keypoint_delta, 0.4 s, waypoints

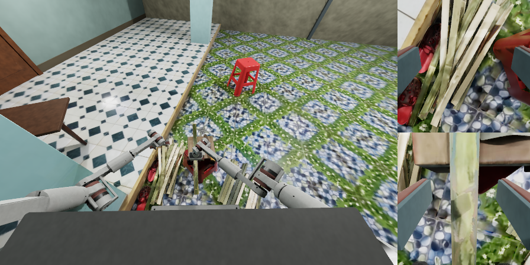R -8 943 468, -1 96 29, 100 0 4, 59. L -274 901 555, -8 95 31, 96 -1 27, 78. Base. Camera 1354, 1 79 61, 100 -2 0

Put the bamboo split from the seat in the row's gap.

R498503501495500500504500501 L500501500501499500500499501 B500500500
